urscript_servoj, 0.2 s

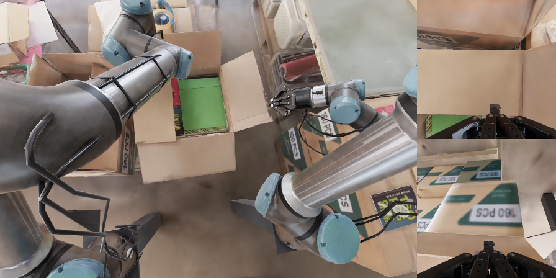R joints 46 -63 128 -127 -48 -140, 466 -323 386, 20 73 -65, -98 15 -14, 0. L joints 63 -53 92 -127 -91 62, 636 121 410, -3 0 -100, 100 1 -3, 0. Camera 168 46 1150, 23 -13 -97, -15 -98 10
servoj([0.8030, -1.0950, 2.2426, -2.2151, -0.8435, -2.4398]) # right
rq_move(254) # right
servoj([1.0911, -0.9258, 1.6121, -2.2218, -1.5872, 1.0891]) # left
rq_move(254) # left

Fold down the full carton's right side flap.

servoj([1.1160, -1.3643, 2.2906, -2.3543, -1.0712, -2.0414]) # right
rq_move(255) # right
servoj([1.1715, -0.9038, 1.3225, -1.9762, -1.5742, 1.1692]) # left
rq_move(255) # left
